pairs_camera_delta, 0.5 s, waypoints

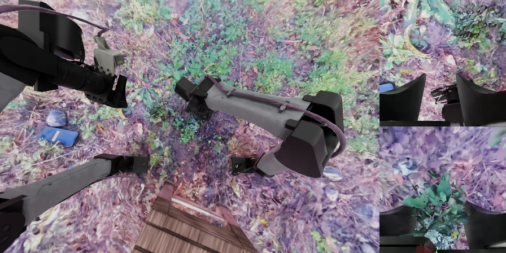R 47 -65 556, 15 -6 99, 90 43 -11, 71. L -265 -92 392, 9 -7 99, 94 35 -6, 57. Camera 550, 1 -20 -98

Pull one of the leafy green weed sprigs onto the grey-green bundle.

R: position x=-1 y=+0 z=-2 rotation rx=-0.1 ry=-0.5 rz=+0.0 grip=+14 | L: position x=+0 y=+0 z=+0 grip=+1
